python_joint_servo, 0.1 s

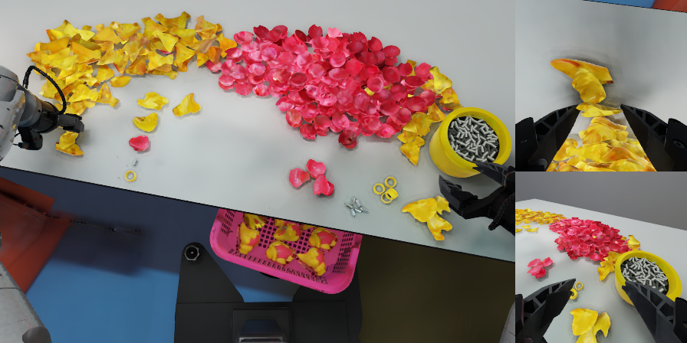R joints -111 -69 137 -113 -1 37 69, 359 -397 148, 75 33 -57, 38 -92 -4, 79. L joints 12 -44 25 -31 100 -46 31, 522 496 17, 21 -1 -98, 10 99 1, 63. Camera 129 1 853, 32 1 -95, 1 -100 -1
right.servo_j([-1.930, -1.198, 2.390, -1.968, -0.019, 0.640, 1.212])
right.gripper.move(0.079)
left.servo_j([0.218, -0.765, 0.431, -0.549, 1.740, -0.799, 0.546])
left.gripper.move(0.063)

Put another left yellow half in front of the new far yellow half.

left.servo_j([0.207, -0.737, 0.427, -0.599, 1.737, -0.804, 0.520])
left.gripper.move(0.023)
